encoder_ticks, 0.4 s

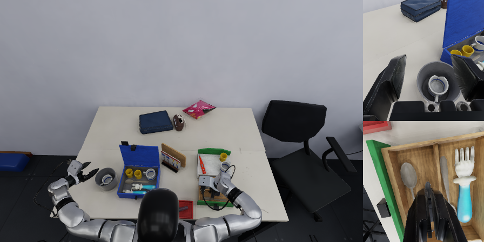R joints -46 -82 43 -21 20 45 63, 226 -217 59, 4 20 -98, 98 -19 0, 6. L joints -30 86 -19 57 -69 -3 -77, 305 373 181, 78 -50 -37, -54 -84 0, 57. Camera -116 -47 1008, 66 -2 -75, -1 -100 1
1524,1119,2536,1806,2270,2557,2762,6,1707,3022,1827,2694,1266,2016,1172,57

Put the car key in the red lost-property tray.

1373,1342,2447,1681,2393,2896,2673,0,1707,3022,1827,2694,1266,2016,1172,56
